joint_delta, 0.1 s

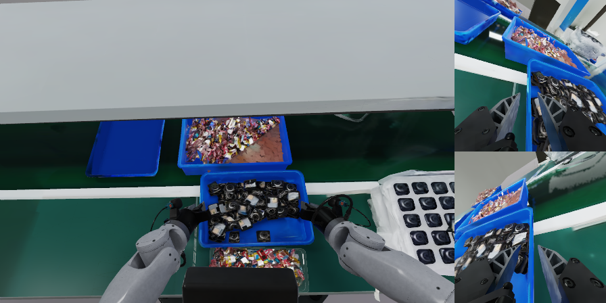R joints -82 -28 40 -103 88 -3 -16, 444 -204 49, 77 30 -56, 4 -90 -43, 29. L joints 102 -62 -68 -109 -59 20 25, 433 121 52, 79 -25 -56, 2 -91 42, 30. Camera -17 1 939, 59 4 -80, 2 -100 -3

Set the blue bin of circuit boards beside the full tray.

R492546516459526501496501 L516519473453476525518500
